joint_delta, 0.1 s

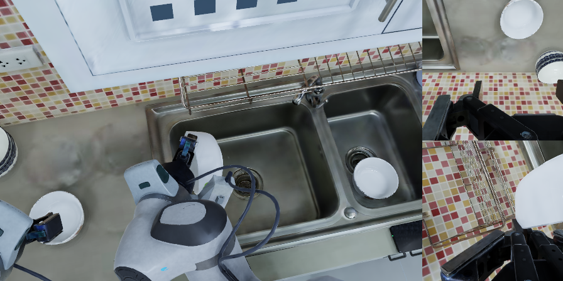R joints 19 -17 26 -142 -69 128 34, 471 -5 343, 79 -36 -49, -38 34 -86, 6. L joints 5 -63 7 -159 2 125 8, 345 313 403, 48 1 -88, -2 100 0, 88. Camera 141 18 1113, 38 -8 -92, -20 -98 0

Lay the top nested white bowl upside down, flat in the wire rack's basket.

R500432488463482455370494
